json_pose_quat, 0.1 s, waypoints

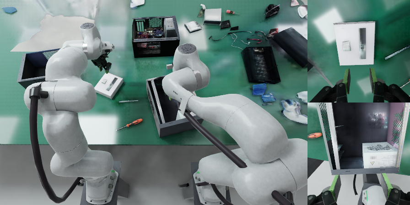R 353 -115 313, -1 0 -100, 25 -97 0, 79. L 609 337 210, 0 0 -100, -43 -90 0, 41. Camera -156 -6 1169, 48 2 -88, 1 -100 -1
{"right": {"position": [0.353, -0.115, 0.313], "rotation": [0.002, -0.992, -0.127, 0.003], "gripper": 0.079}, "left": {"position": [0.609, 0.337, 0.210], "rotation": [0.000, -0.976, 0.220, 0.000], "gripper": 0.041}}

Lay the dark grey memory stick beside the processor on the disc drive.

{"right": {"position": [0.340, -0.128, 0.315], "rotation": [0.006, -0.994, -0.112, 0.007], "gripper": 0.080}, "left": {"position": [0.610, 0.337, 0.209], "rotation": [0.000, -0.976, 0.220, -0.001]}}
